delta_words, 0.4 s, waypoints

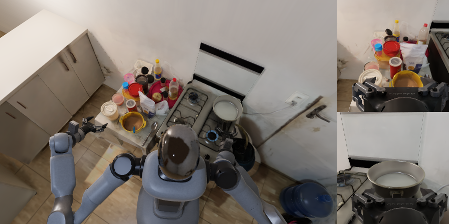R 412 1190 545, 25 33 91, 96 0 -27, 102. L -395 1088 518, 35 59 73, 90 0 -44, 102. Camera 1475, 2 88 47, 100 -2 0

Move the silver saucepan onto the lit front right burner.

R right 1 down 23 away 7 tipaway 0 close 28
